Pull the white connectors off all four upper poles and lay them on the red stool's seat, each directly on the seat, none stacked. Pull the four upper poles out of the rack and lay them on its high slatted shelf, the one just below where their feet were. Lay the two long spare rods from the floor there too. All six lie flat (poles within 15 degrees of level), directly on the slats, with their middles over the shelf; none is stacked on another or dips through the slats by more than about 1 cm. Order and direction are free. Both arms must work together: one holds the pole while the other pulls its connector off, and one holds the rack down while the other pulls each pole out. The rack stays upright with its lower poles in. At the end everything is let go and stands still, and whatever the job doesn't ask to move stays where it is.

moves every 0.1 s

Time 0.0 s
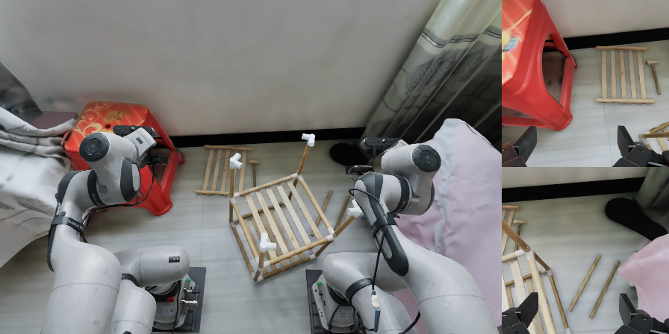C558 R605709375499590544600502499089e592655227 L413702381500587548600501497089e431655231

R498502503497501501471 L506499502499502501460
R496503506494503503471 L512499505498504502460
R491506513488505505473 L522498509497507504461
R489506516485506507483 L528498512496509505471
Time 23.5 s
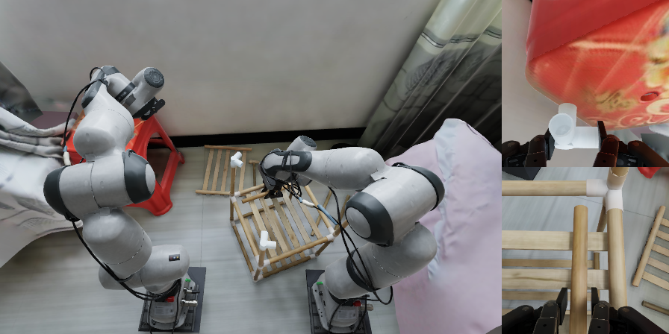C558 R520769382461591485464500593030e580631309 L369707459440570538446499416048e420633319

L489510502
L492511502500498500490
L493511501
L497507501
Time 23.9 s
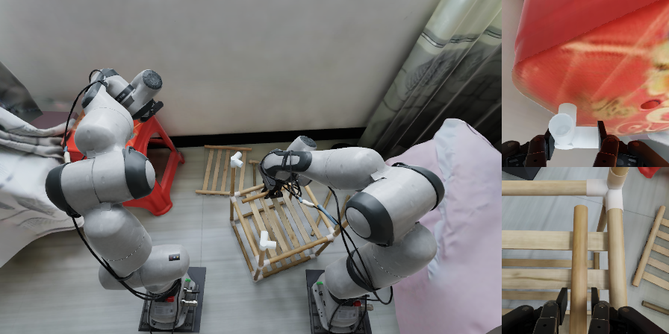C558 R520769382461591486464500593030e580631309 L366711459439571536448499415048e419634321

L498505501
L498505500
L498507500
L498507501
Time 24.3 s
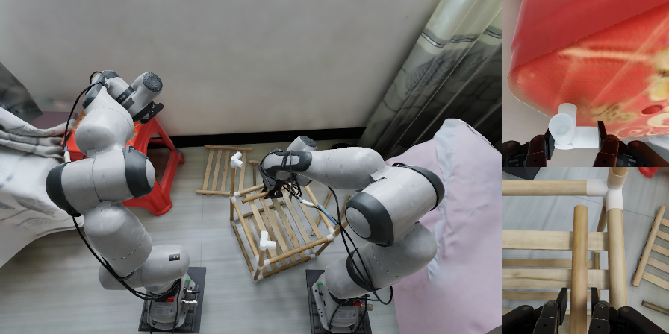C558 R520769382461591486464500593030e580631309 L366714459439571536448499415048e419634322

L498506501500499500490
L498505501
L499503501500500500518
L499501500500500500518
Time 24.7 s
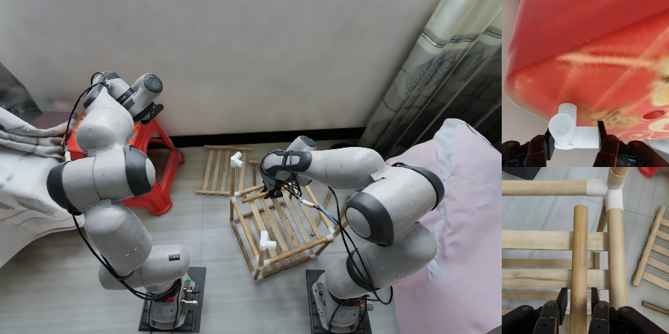C558 R520769382461591486464500593030e580631309 L365715460439571536449499414051e419634323

L499500500500500500518
L499500500500500500511
hold
hold
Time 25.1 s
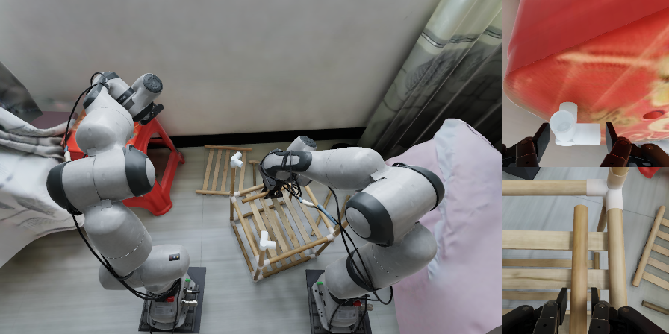C558 R520769382461591486464500593030e580631308 L365715459439571536449499414065e419634323

hold
R499491500499500501500 L501491500
R499481500 L501482499
R495466502495498506500 L506472493501500498500
R492460503492496511500 L512469488501501497500
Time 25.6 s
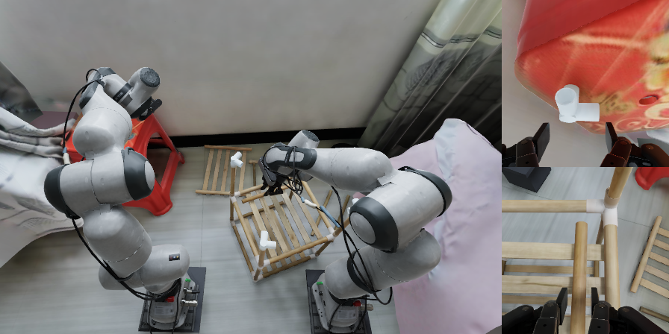C558 R518760382456588481463501593030e582630306 L366707459441571537448502415065e420633319

R489467507490496515500 L520481481501502495500
R488477508490496516500 L524495476501501494500
R484484506490495516500 L527507476501501494500
R484482508490495516500 L526507477501502494500
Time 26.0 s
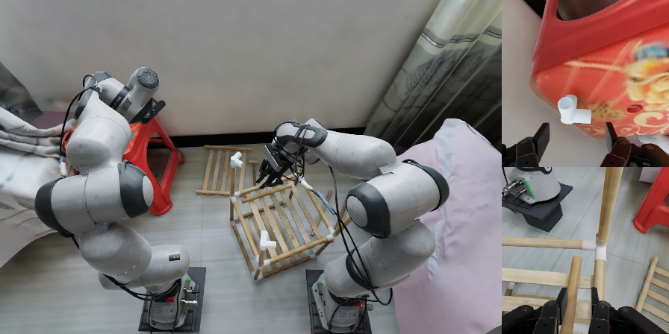C558 R512750385438571467456504590030e582632313 L376704449448575540447507416065e422629307

R486482508490496516530 L526508477501502495500
R486483507490496516530 L525508476501502495500
R485483507490495517528 L525508476501501496480
R485482508490495517519 L526509476500501496480
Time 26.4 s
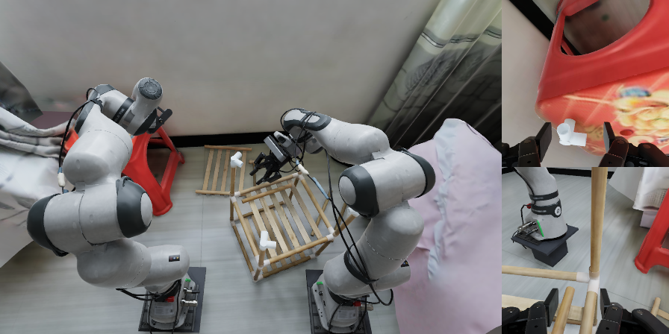C558 R506743387426549454449505586055e582637326 L386707440454578542445512417056e424628297

R486483508490496516510 L526509477500501497484
R486484506490496516500 L526509477500501497495
R486486503492496514500 L524508477500501498500
R488489503493496513500 L525508476499502498500
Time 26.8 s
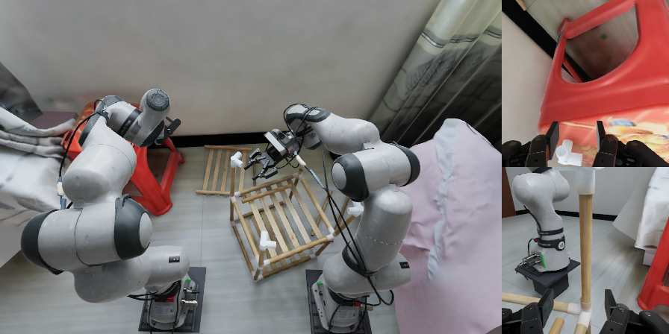C558 R500737389420524445444503583061e583645338 L397711430458580542444513418046e426628287

R491490502494497511500 L525508476
R493490502494497510500 L525509476499501498500
R497494501497499505500 L524508476498501498500
R499496501 L524507476498502499500
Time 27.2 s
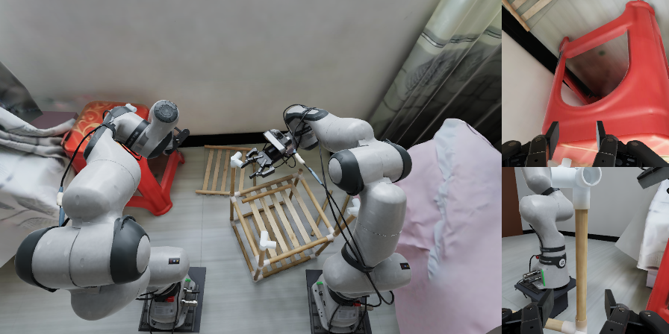C558 R497735390420512442442502581061e583650344 L407714420461582542442513420046e427629278

R500497500 L524507475497502500500
R500497499 L525508474497502500500
L524507475497502499500
L524507475497503500500
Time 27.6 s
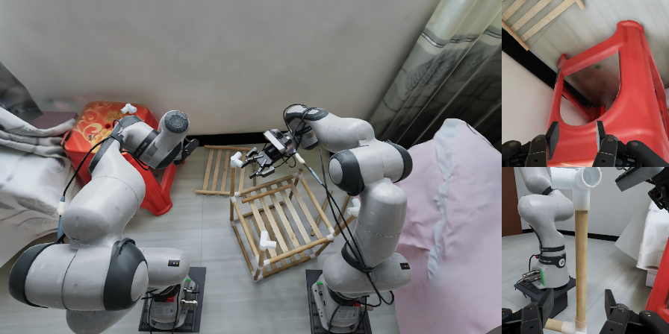C558 R497735390420513442442502581061e583650344 L417717410463584540439510422046e427631269

L523507474496504500500
L524507475496503500500
L523507475496504500500
L523507475496504500500
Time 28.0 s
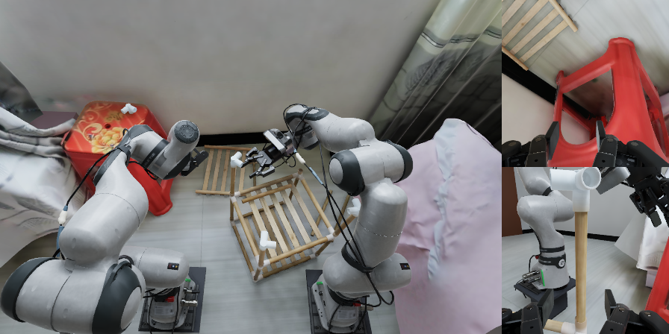C558 R497734390419512442442502581061e583650344 L427721400465586537434506425046e425633262

L523508474496504500500
L523507475496505500500
L524509476496505500500
L524509476496505500500
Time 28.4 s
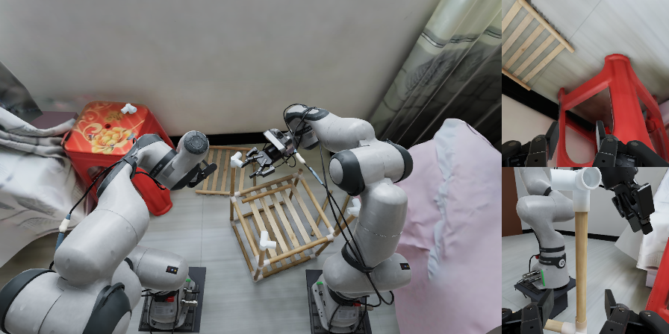C558 R497734390420513442442502581061e583650343 L437724389468588535428502430046e421636256

L524510477496505501500
L524510478496504502500
L524511479496504502500
L526511480496504502500
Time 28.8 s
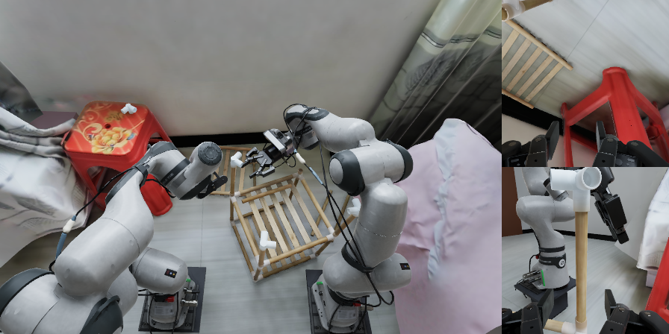C558 R497734390420513442442502581061e583650343 L448728380468589532423496436046e419637254

L526513480496503502500
L525513481497503503500
L526514483497504503500
L526513483496504502500
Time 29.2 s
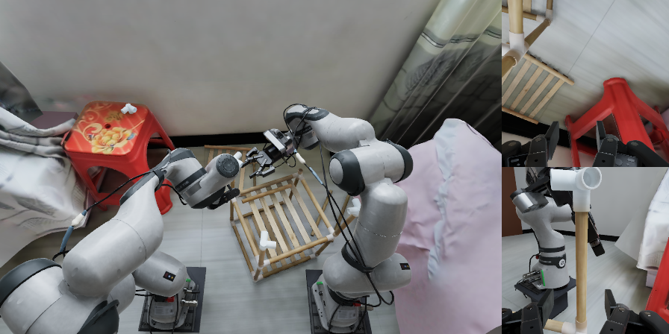C558 R497734390420512442442502581061e583650343 L459734372467590530419490442046e418635257

L526514484496504502500
L527513486496503503500
L528514486496503503500
L528514486495503503500
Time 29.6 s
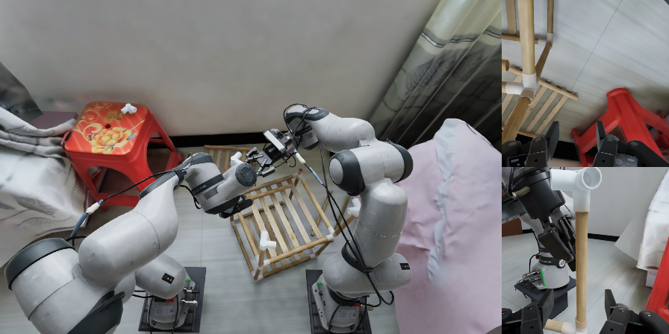C558 R497734390420512442442502581061e583650343 L471740366466590526416484448046e421632264

L527514487496503502500
L527514487496503503500
L525513489496503503500
L523512490496503503500
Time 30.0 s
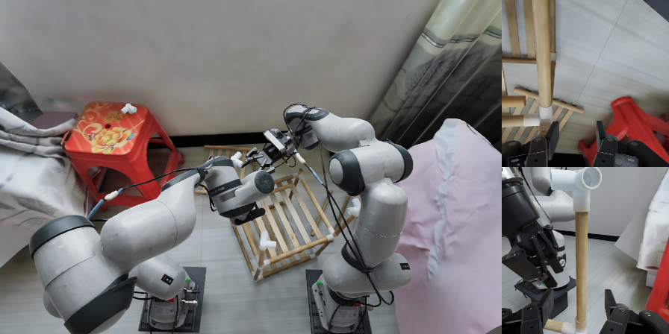C558 R497734390420512442442502581061e583650343 L482746360464590523414477454046e427630273

L520510492497502502500
L518510491497502502500
L516510493497502503500
L515509494497502503500
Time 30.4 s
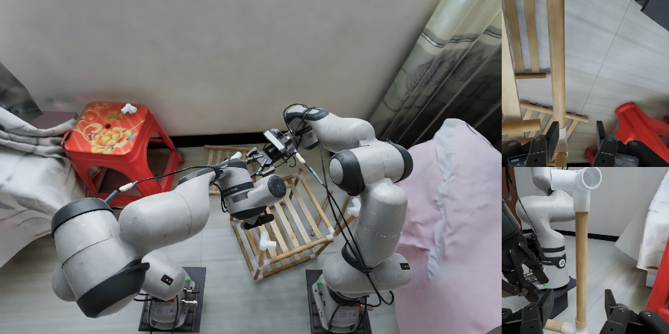C558 R497734390420512442442502581061e583650343 L489751357462590520413473458046e432629281

L513508496498502503500
L511508495498501502500
L509508496498501502500
L508507497
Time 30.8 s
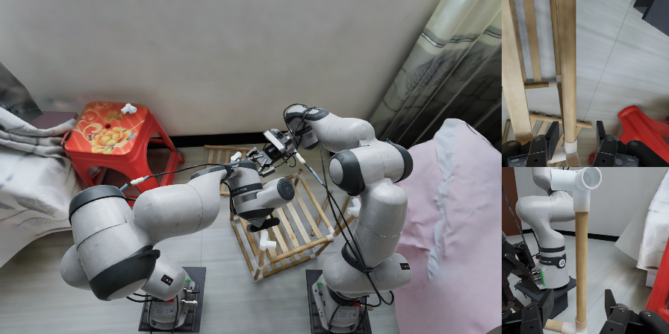C558 R497734390420512442442502581061e583650343 L494754355460590517413469461046e436628287

L504503499500501502500
L503503498
L504503498499501501500
L505505498
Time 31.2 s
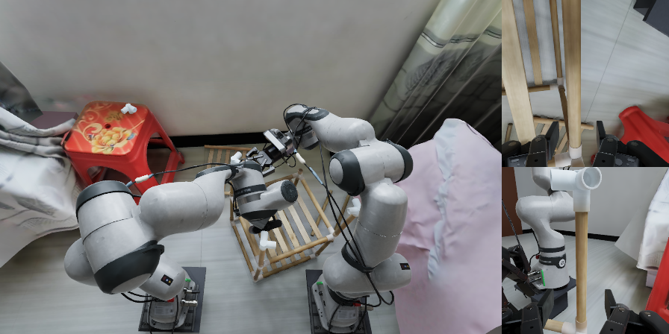C558 R497734390420512442442502581061e583650343 L496756354460590517413468463046e437628290

L505504499499500502500
L504504498499501502500
L504503499
hold
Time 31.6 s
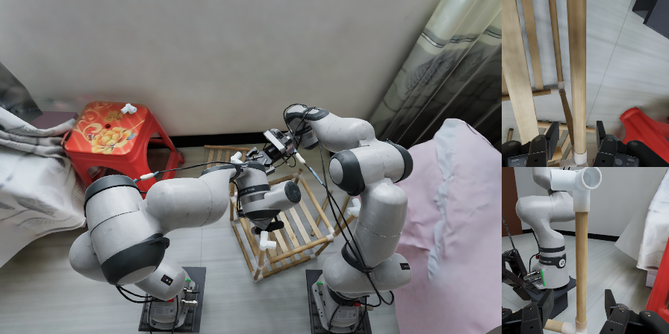C558 R497734390420512442442502581061e583650343 L498758353459590516413466465046e439629293

hold
hold
hold
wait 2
R497501497 L497505500
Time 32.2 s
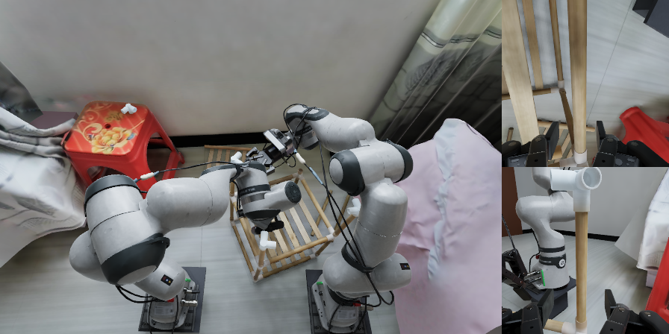C558 R497734390420512442442502581061e583649343 L497758353458589516413466464046e439629293

R493501494 L495509501
R485503489 L493515502
R480503487 L492518503
R479504485 L492518503
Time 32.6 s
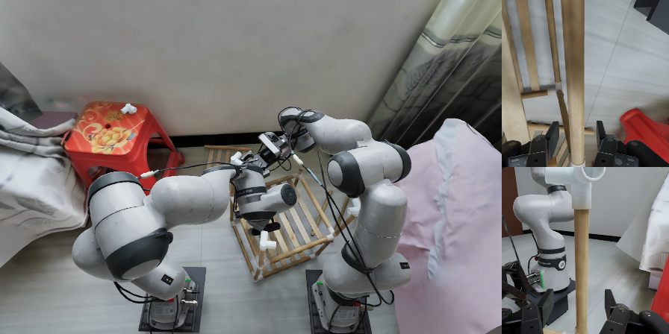C558 R491735385420512441441502581061e581649342 L494764354458589516413465464046e440629296

R482503487 L493516503
R486503490 L495512503500499500460
R487503492 L495510502500499500460
R489502493500500500460 L498506502500500500460
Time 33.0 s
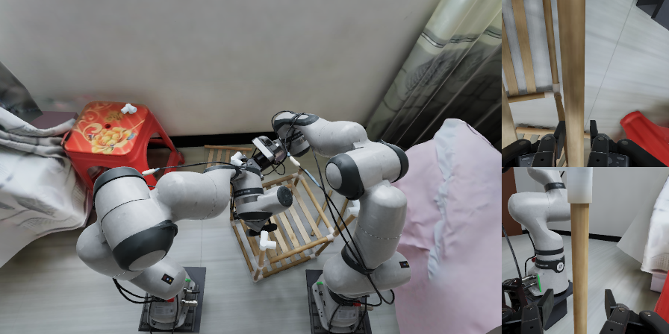C558 R485736381420512441441502581059e579648341 L492769355458589515414465464026e442630299

R490502494500500500460 L500502501500500499469
R495501497500500500460 L500499500500500500479
R498501500500501500460 L498497500500500500480
R500500501500501500461 L499497500500500500480
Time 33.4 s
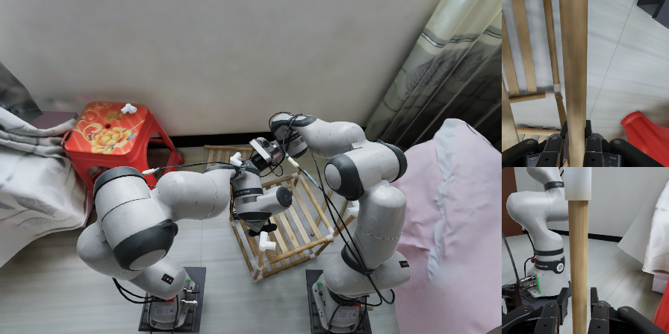C558 R483736380420512441441502581024e578648341 L492769354458589515414465464020e442630299

R500500501500500500471 L499497500500500500480
R499500499501500500481 L498500500
R499500499501500500484 L498502499
R499497499500500500484 L498503498
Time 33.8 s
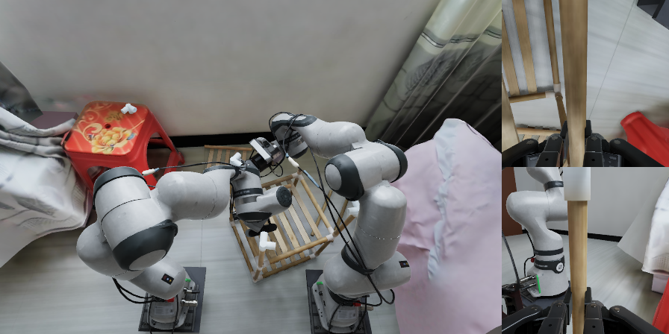C558 R483736379420513441441502581016e578647340 L492769354458589515414465464020e442630299

R499493500500500500484 L498504498
R500486500 L498504498
R500480501 L498504498
R500479501 L498504498
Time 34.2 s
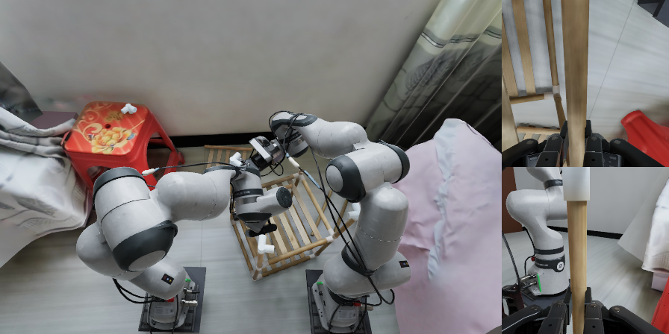C558 R484735379420515441441502581017e579646338 L492769355458589516413465464020e442630299

R499478501 L497503497
R499478501498500502490 L498502497
R500484501 L498501497
R500488501 L499499498
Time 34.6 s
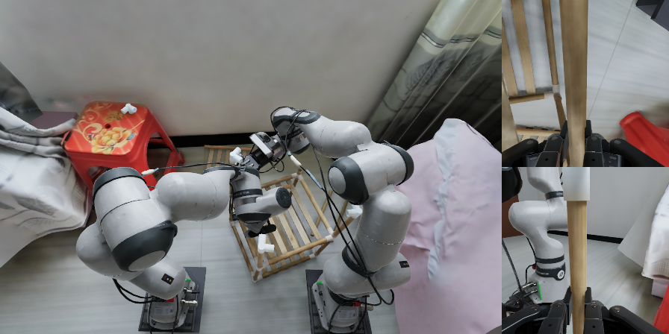C558 R484728380420513441441502581017e579644336 L491769354457589515414465463020e442630299

R500495501 L500497500
R499494500 L500497500
R500492501 L500497500
R500493501 L500497501
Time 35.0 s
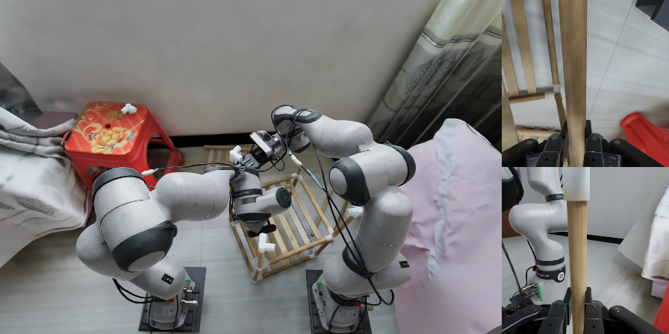C558 R484725380420513441441502581017e580643335 L491769354458589515414465464020e441629298

R500497500 L500497501
L500498501
hold
hold
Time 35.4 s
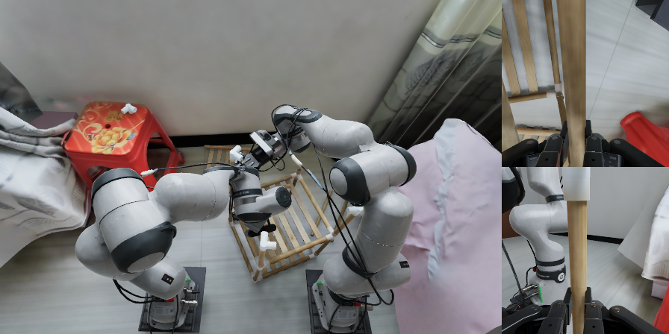C558 R484725380420513441441502581016e580643335 L491769354458589515413465464020e441629298

hold
R494502502501504500490 L500499500500500500526
R489504504501507498490 L500499500500500500526
R481509504502511496490 L500499500500500500526
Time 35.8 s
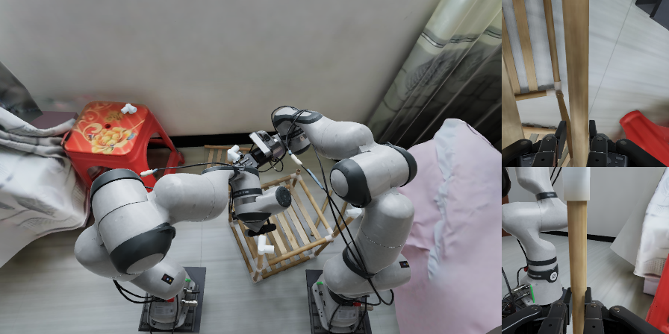C558 R481726381416515447447502585016e579642333 L491768354458589516413465464034e441629297

R475511504503515494490 L501501498500500500517
R473516504503516493490 L503494497500500499507
R475517502503515493490 L506485496
R480515503502512495490 L503473493502497497500
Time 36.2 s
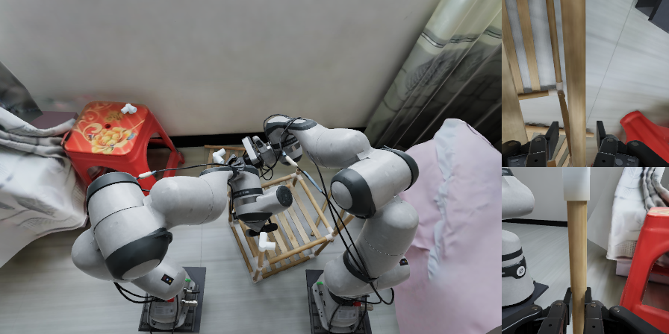C558 R470733384409525467467503594016e577638326 L493764353459590516413467463046e439629293

R485515502501509495490 L498467489504495496500
R490511502501507496490 L496472489504496496500
R490510502501507496490 L488477488503494495500
R490510500500507496490 L482479488503491494500
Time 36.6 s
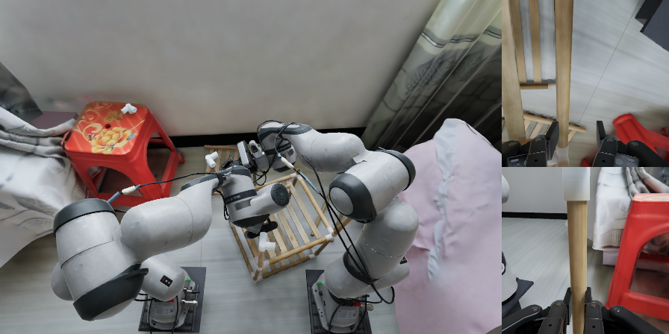C558 R465738384408531477478504597016e574638324 L490752349464592517415475453046e430629277

R491510499500506497490 L481480490504493494500
R492509500500506497490 L482479487503493495500
R492510501501506497490 L480480487502491495500
R493508500501505497490 L481482492502492496500
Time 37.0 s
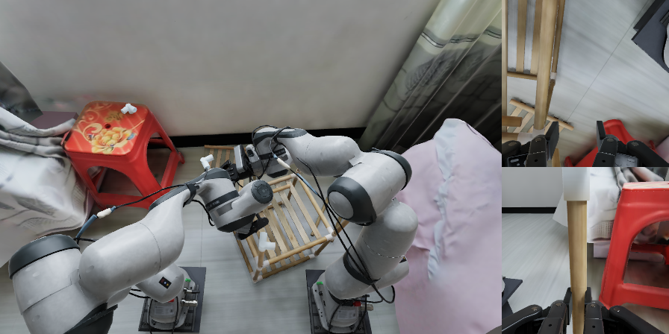C558 R462742385408535485486505599016e573637323 L481743345469594517420484442046e417634261

R493507500500504497490 L482481490502492496540
R494508501500505497490 L480480489502490495540
R494507500501504497490 L481479492502492495539
R494507499501504498490 L480479492502491496529
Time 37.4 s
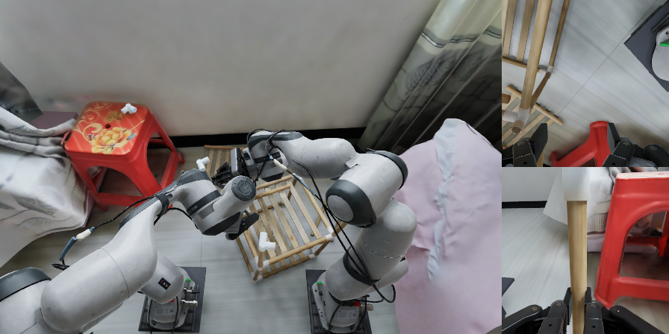C558 R460745384408539491492505600016e571637322 L474734341474595516428492431075e406642249

R495506501500504498490 L480478493501489496519
R496507501500503498490 L481477496501490495509
R494507500500503498490 L481476501502489495500
R493506502501504498490 L480476505501486495500
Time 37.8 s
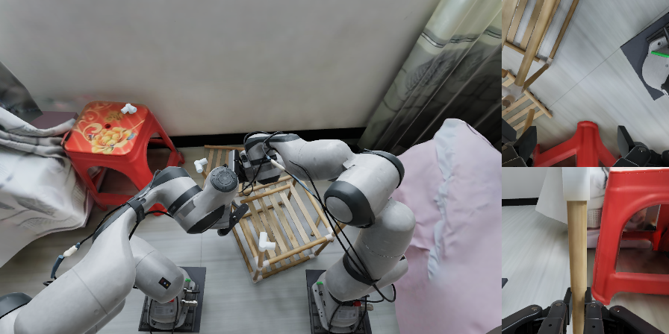C558 R458748385409542496498506600016e570638322 L466724340479597513441498419089e401649241

R495505501501503498490 L485481507500489497500
R495505500500503498490 L487481512500489497500
R496505502500503498490 L488480518500486496500
R496505501 L489484516499491497500
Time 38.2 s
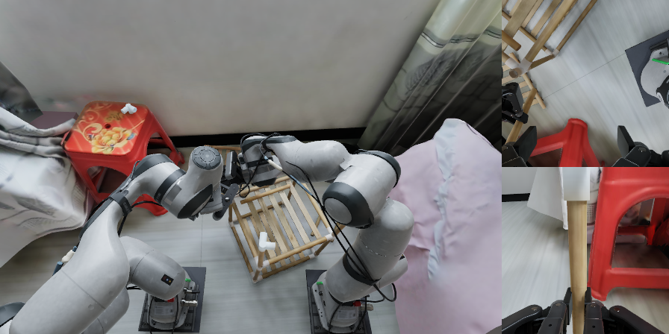C558 R456750385410544499502505600016e569638322 L460716346483598509456501410089e405649240

R497502500 L492486517498491499500
L494486520499487498500
L491481529498486497500
L491482529498486497500
